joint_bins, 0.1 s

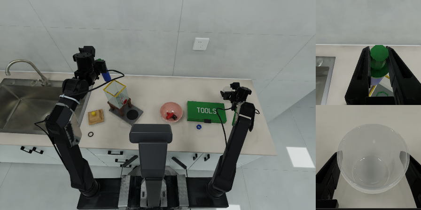R joints -24 137 -90 -24 24 -9, 581 -508 62, 86 5 -51, 4 -100 -3, 70. L joints -12 103 -117 25 10 -3, 507 268 410, 93 -2 -36, -2 -100 1, 20. Camera -95 -14 981, 52 -1 -85, 0 -100 1

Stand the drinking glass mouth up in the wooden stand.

128 126 125 132 128 128 69 136 127 135 120 120 131 0
